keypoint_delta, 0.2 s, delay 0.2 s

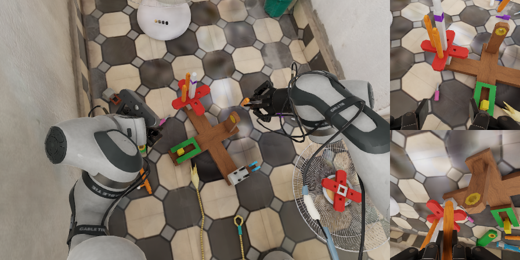R 243 752 336, -58 77 26, -5 29 -96, 15. L -73 733 247, 42 81 41, 70 0 -71, 59. Camera 1003, 8 95 30, 100 -8 0

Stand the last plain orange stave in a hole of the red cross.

R426522530490501476488487505 L500500500503500497496500503
